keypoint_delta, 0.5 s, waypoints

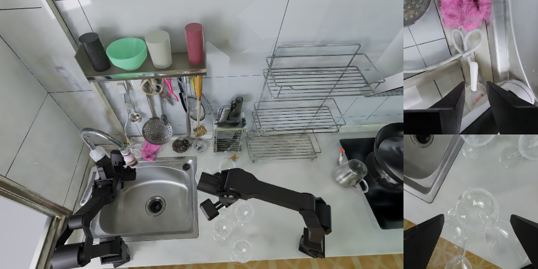R 63 784 240, -7 99 13, 84 -1 55, 81. L -400 879 459, -10 54 83, -20 81 -55, 25. Camera 976, -2 82 57, 100 2 0

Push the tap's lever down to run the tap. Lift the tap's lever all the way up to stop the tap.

R501492497497500506497498506 L500500500501496503499503498
